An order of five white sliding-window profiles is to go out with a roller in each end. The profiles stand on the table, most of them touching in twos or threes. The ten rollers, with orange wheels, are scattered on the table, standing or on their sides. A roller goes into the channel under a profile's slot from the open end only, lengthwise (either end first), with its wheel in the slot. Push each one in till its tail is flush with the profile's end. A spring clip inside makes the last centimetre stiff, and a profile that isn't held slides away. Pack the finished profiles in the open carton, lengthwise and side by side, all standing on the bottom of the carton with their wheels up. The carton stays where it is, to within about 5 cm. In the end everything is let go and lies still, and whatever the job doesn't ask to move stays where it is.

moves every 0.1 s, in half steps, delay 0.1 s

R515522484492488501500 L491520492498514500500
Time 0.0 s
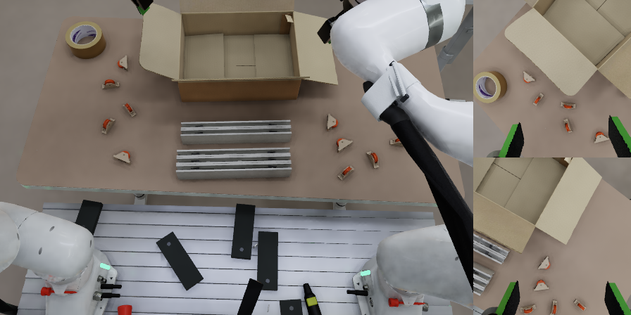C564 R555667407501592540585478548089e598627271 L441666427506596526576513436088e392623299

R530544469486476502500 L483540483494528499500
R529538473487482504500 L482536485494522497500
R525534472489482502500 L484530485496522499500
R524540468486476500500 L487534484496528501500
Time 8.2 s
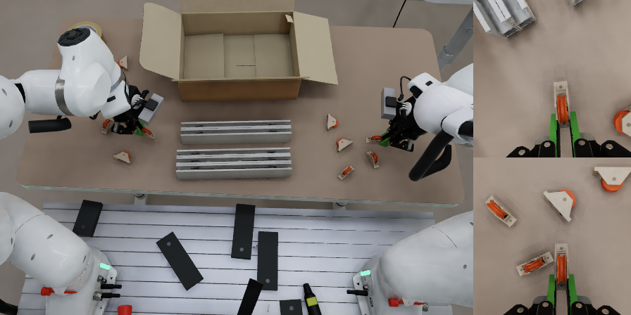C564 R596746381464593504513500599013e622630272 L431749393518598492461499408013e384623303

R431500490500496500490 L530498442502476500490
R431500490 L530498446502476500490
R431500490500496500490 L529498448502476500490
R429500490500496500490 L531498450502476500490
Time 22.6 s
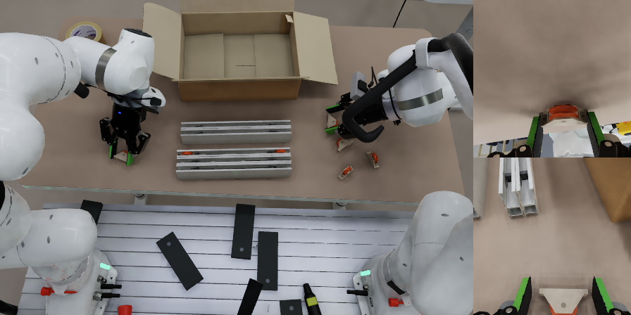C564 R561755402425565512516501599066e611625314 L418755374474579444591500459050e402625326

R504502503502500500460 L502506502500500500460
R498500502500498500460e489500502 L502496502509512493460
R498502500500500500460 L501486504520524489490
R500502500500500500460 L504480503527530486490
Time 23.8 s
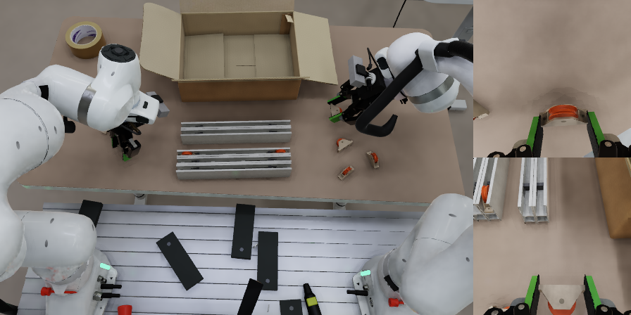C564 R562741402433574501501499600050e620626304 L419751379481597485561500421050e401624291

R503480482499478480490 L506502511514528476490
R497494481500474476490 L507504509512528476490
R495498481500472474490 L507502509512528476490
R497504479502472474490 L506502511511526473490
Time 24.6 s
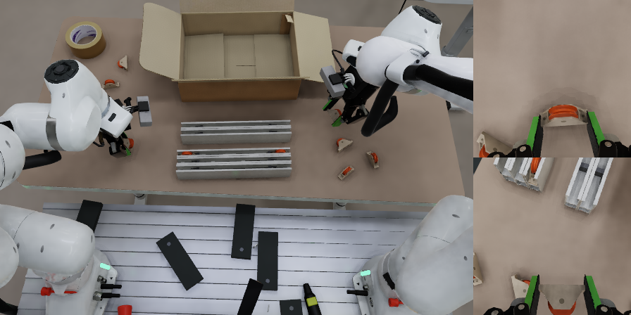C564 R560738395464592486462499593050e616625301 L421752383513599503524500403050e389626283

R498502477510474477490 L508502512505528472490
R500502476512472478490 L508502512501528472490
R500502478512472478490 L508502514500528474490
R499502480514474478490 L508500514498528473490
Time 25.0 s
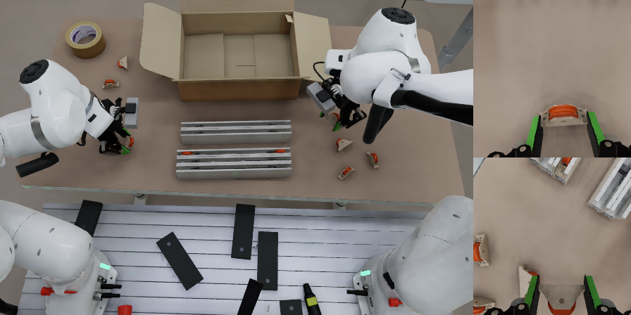C564 R559738391482598489444499583050e616625299 L422752385532595501503500400050e381626288

R497504479516474478490 L506500513497528473490
R497504479518474481490 L506500513497528473490
R499504480518474481490 L508500514495528473490
R501504482517472483490 L506506511494526475490
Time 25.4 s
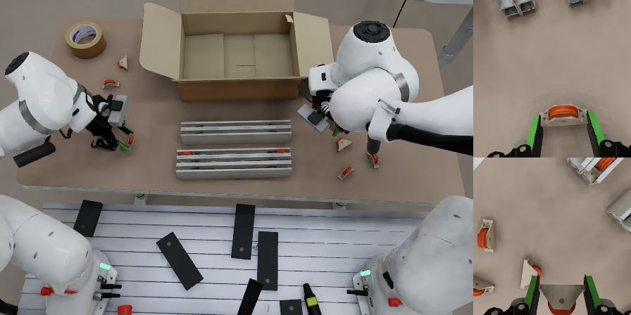C564 R558738388498600499428500569050e617625294 L423752387548587491482500402050e378624298

R499502482519472483490 L505510509492526474490
R497502479521474485490 L503514507492526476490
R499504480521474485490 L501518506490526478490
R499506482523474486490 L501512508494514487490
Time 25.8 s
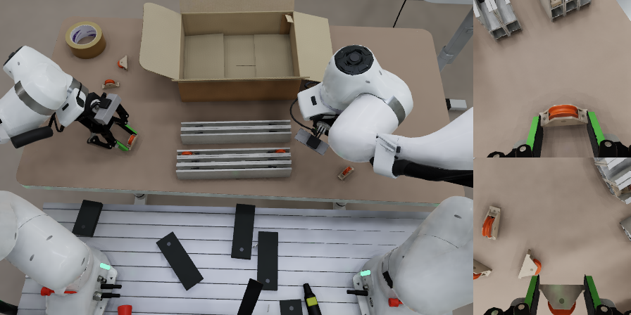C564 R557738384508599514415500553050e619626289 L424754388559577476463500407050e381623312

R499504482522474488490 L501508508
R499508482522474490490 L502498500502498500516
R503514484522474490490 L500498498500500500516
R504542490522476492490 L498500500500500502516
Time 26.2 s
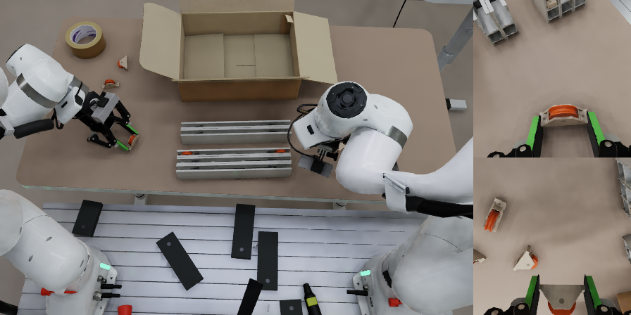C564 R555739381511594532406500534050e622628282 L424755388561574473459500409053e385623319

R503564494521478494490 L500500502500500502510
R504578499517482495490 L500478502500494502500
R503576505515484496490 L500452502501488504500
R501558506511488498490 L498450500503488505500
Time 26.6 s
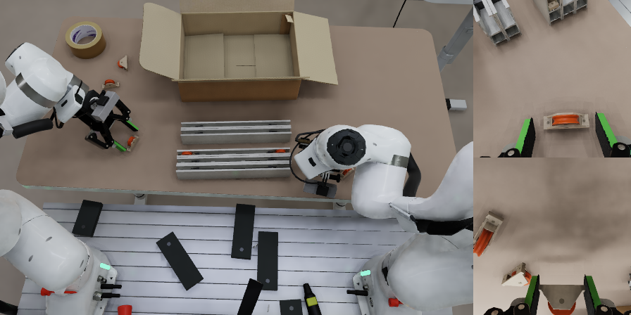C564 R555751379509588546402500519050e616626281 L424752389561575474461500408066e383623316

R503530505506496499490 L497466495503480509500
R503506505 L498482498502472513500
R500500500500500500490 L500500500500500500500
R500500500 L500500500500500500500
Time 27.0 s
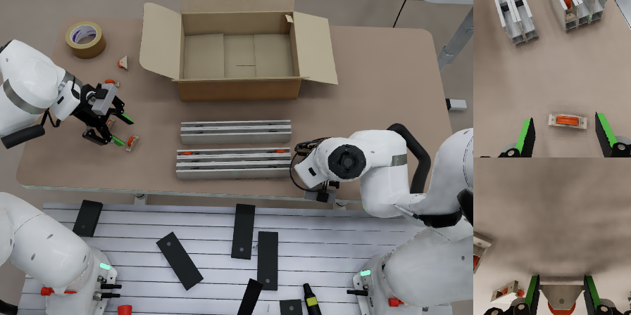C564 R555756380506587550401499515050e608624286 L424745388560578483472501404066e376624303

L496508513497496504500
L509494508503494505500
R504502501 L501498494
R504502499 L496504501
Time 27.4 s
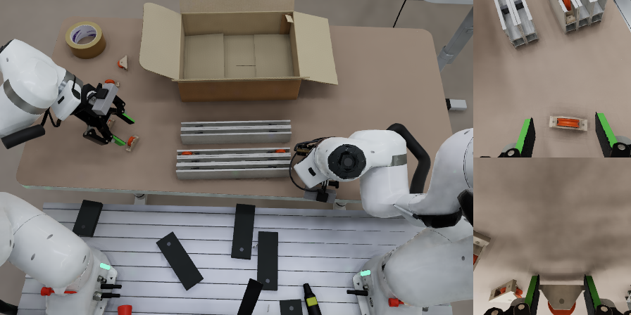C564 R554755380506587550401498514050e608624286 L425745389560578483473500404066e376624302

R502502498
R504502501
R504502501
hold
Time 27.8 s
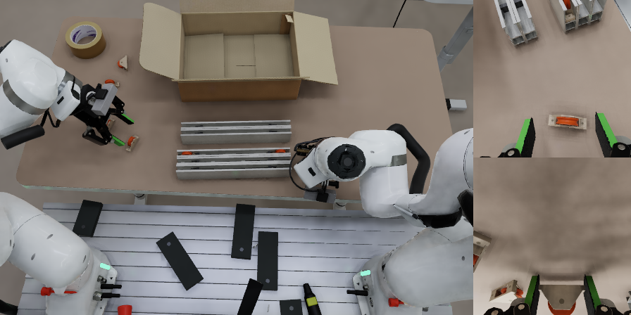C564 R555755380506587549401498515050e608624286 L424745389560578483473500404066e376624302

hold
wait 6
R500504500 L498492500501486506500
R500506500502502498490 L498484498502470511500
R498504500502502498517 L501478492504464513500
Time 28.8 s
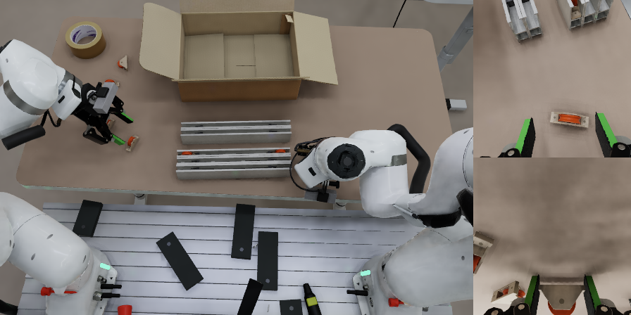C564 R555756380507587549401499515050e608624286 L424745390559580487480499402066e376625300

R498498502502502498517 L498480487502464514500
R500496502500500500517 L497484495501466516500
R500496500500500500510 L499480496501466516500
R498468498496508501500 L497484491500466514500
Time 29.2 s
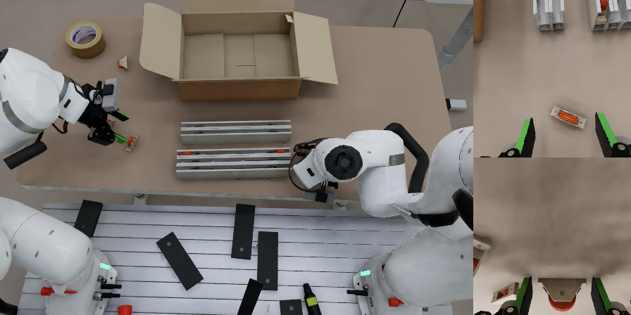C564 R555756380508587549401500516066e608624286 L424740389552586503506499400066e375628284

R500440498493514503500 L498486489497466516500
R501446496487522502466 L496490489497466516500
R505478495485528504466 L496492485497464516500
R502502498481532505469 L493500481496464513500
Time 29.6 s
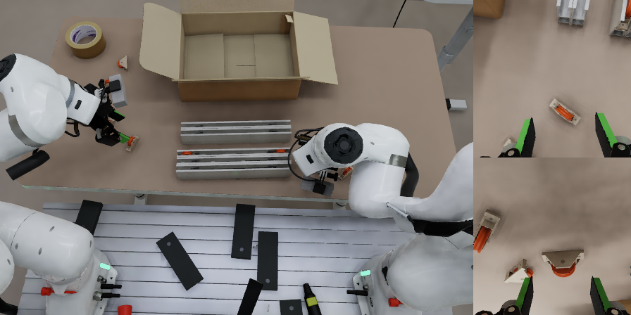C564 R556748379512589543404499529058e616626280 L424737388541590513531499405066e379632272

R502498500483534507479 L495504481495466515500
R505498497483534507489 L494510487493466515466
R503500496485534507500 L496514489494464513466
R502500500484534509500 L493520493492464513469
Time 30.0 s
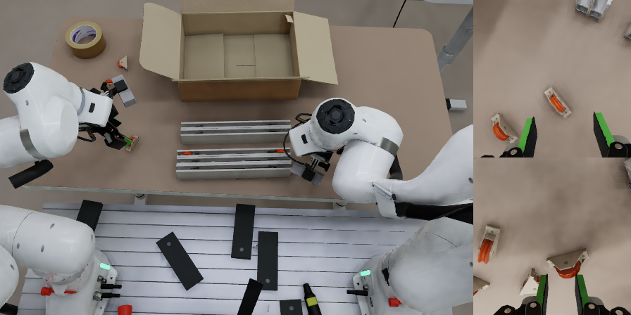C564 R557748379516595528414499552032e615625285 L423738385528594517554499416057e386635264

R504498501486532512500e504498523 L495520495492466513480e553500497
R504498499486532512500e509500520 L496520497490466512490e556496506
R505500497488534512500 L496522497490464510500
R500500498488534512500 L498520498490464510500
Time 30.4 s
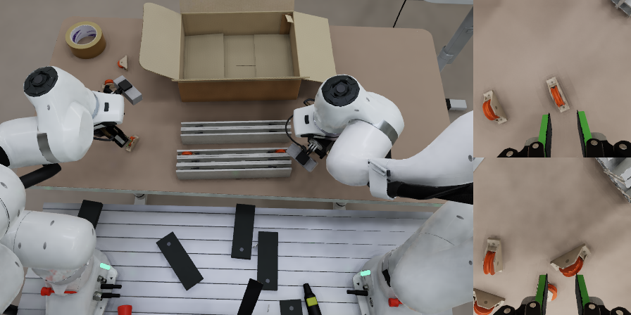C564 R558748379513598514430499571032e615625289 L422742384516597517574499433031e394635264

R502500500487534514500 L498520498488466510500
R504500501489534514500 L496520497488466510500
R504498501491530515500 L496520497488468508500
R502500498495518507500 L498512498493480505500
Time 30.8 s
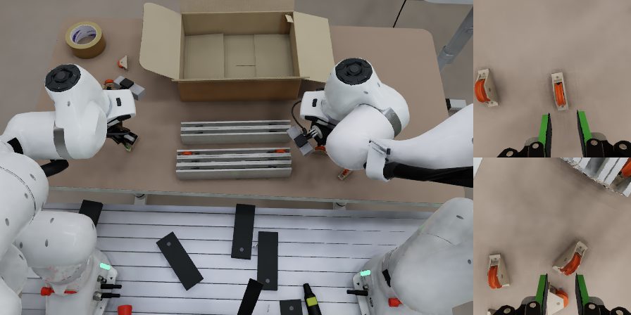C564 R559748379505600504450500586032e615625291 L422746383507599512589499454031e401633268

R502498498494520509500 L498506500496494501500
R502498498494530513500 L496500499
R506498501495534519500 L496502499e513504496
R506498501497534518500 L496500499e515506494
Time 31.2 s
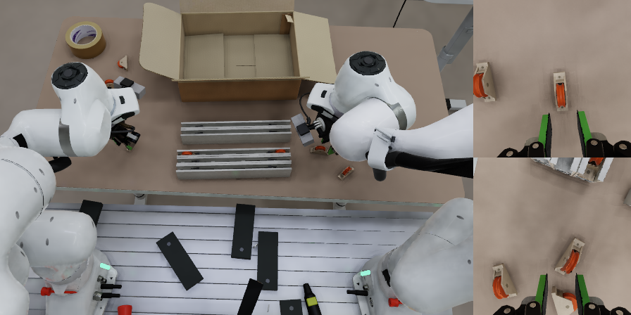C564 R560748379497600499467500594032e616625291 L422747383505599510591499459031e403632270

R505502497497534518500
R502500498497534518500
R502500498499532518500
R504500499499532518500
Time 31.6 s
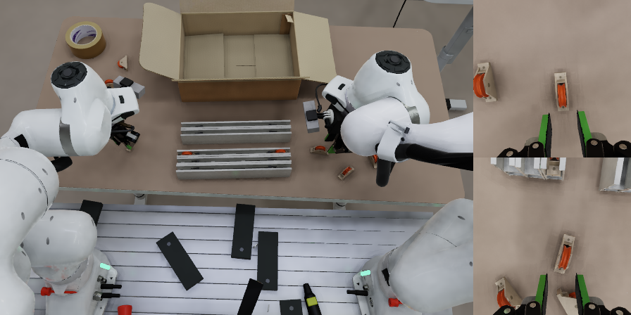C564 R561748379484599499492500600032e619626288 L422747383505599509591499459031e405632270

R504500499501534518500
R504500501503534519500
R501500496502520511500
R499500496
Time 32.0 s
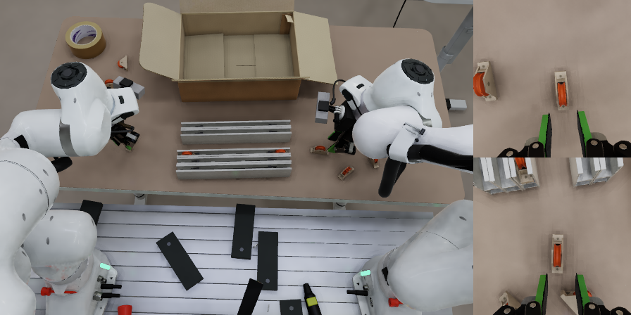C564 R562748380472596504515500599032e623628283 L422747383505599509591499459031e405632270

hold
hold
hold
hold
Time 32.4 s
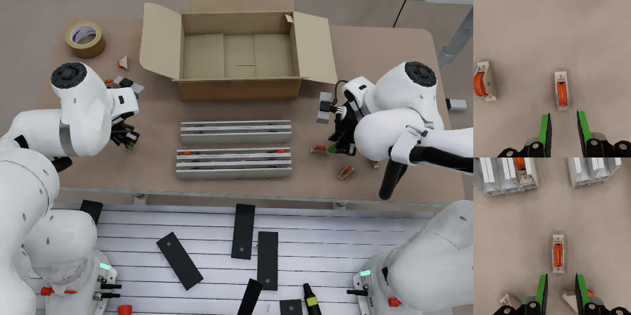C564 R562747379471596505516500599032e624628282 L422747383505599509591499459031e405632270

hold
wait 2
R496514499 L502524502
R492526499 L505550507502502502500
R490536498 L505552509
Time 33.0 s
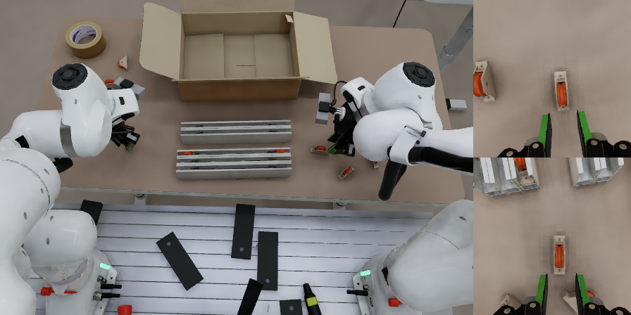C564 R561749379472596504516500599032e623628284 L422750383505599509591500458031e405632271

R490534498 L503532507
R494526499 L502508502500500498468
R498522502 L502504500500500500468
R500512502500500502468 L502502502500500500472
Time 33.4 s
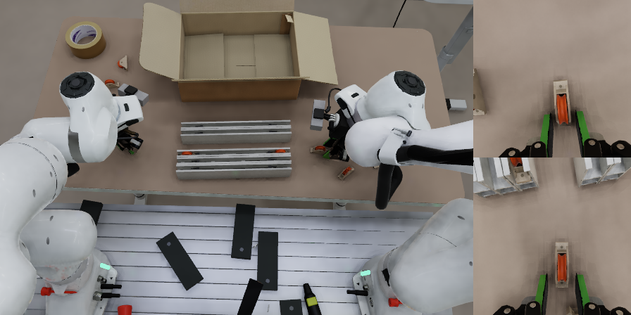C564 R560755379472596505516500599032e620626289 L422756383504599510591500458023e406629278

R500506500500500502468 L502502502500500500482
R498500500502500500471 L500502502500500500486
R500500500502500500481 L502502502500500500486
R500502498500500500487 L502490502500516500486e503504492
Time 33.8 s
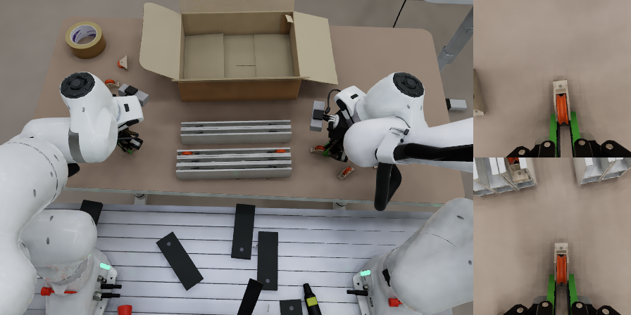C564 R559756379472596505516500599013e619626291 L422756383504599510591500458013e406629278

R502502498500500500487 L502480500500532500490e497506483
R495480493500492500487 L507474495500538498490
R490458486500486500490 L514476488500538498490
R471454469500486502490 L521484483498534500490
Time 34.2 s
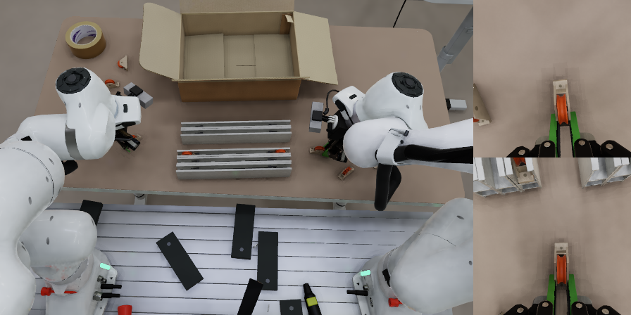C564 R558754378472596504512500599013e620626290 L423752383507599509579500439013e405630275

R461470455500488502490 L522488479498530500490
R461492457500490500490 L517492485500522500490
R462498473500490500490 L524494478500526500490
R462500483500488500490 L533496471500534500490
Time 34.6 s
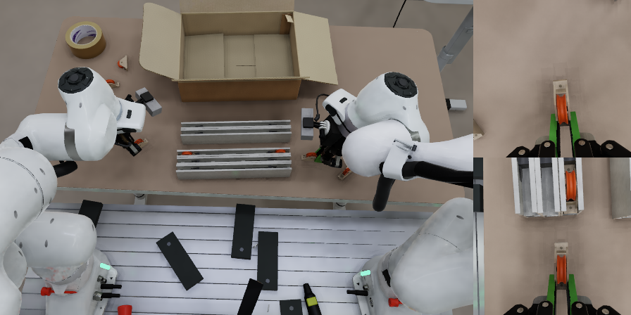C564 R551749371472596501504500600013e625628284 L428750379508599507564500423013e401631271

R471502489500492500490 L542494467500538498490
R488500498 L538494468500536498490
R503498505 L522496477500520500490
L521496483500520500490e493504493
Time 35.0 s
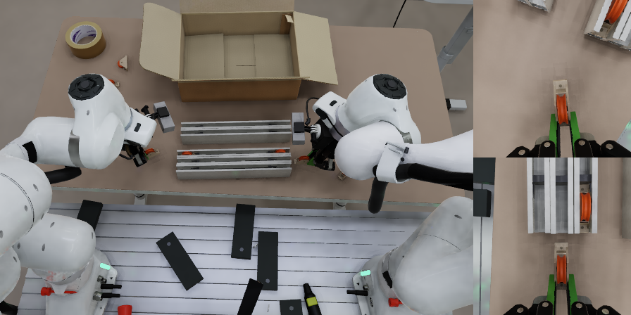C564 R547749369472596500499500600013e624628286 L435749373510599505543500410013e395632268

L521498483500524500490
L525498482498522498490
L520498487500522500490
L517500493500522500490
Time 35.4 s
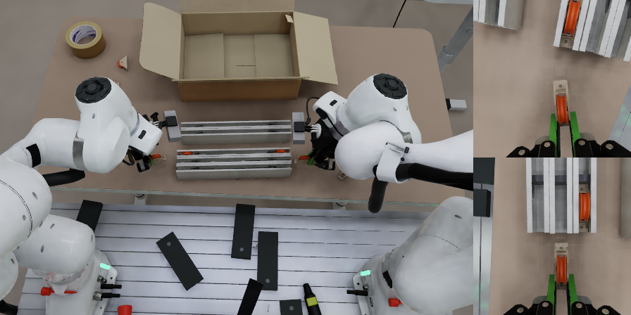C564 R547749369472596500499500600013e624628286 L439749370510599503528500404013e394633267

L515500494498520500490
L513502496498516500490
L513502498500518500490
L514502498500524500490
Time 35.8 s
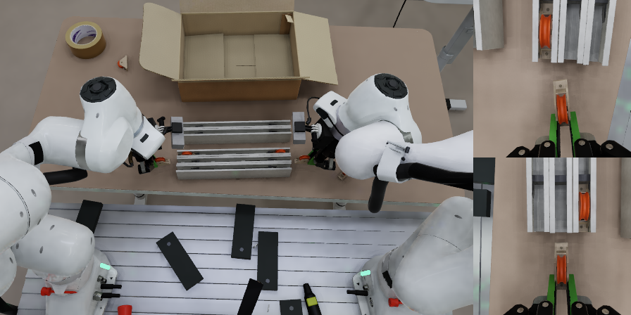C564 R547749369472596500499500600013e624628286 L442749368510599502514500401013e392632269

L514504500500524500490
L508502503498514500490
L504502503
Le506500499
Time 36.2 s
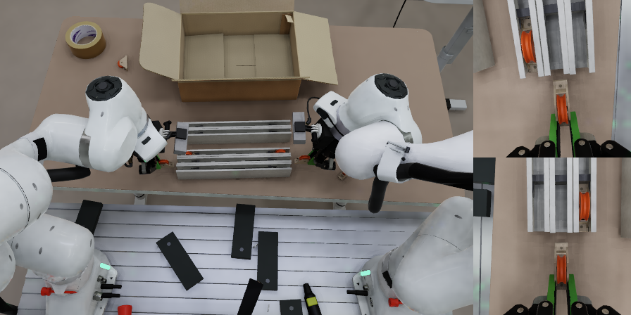C564 R547749369472596500499500600013e624628286 L444749368510599500501500400014e392630272

Le507502497
hold
hold
hold
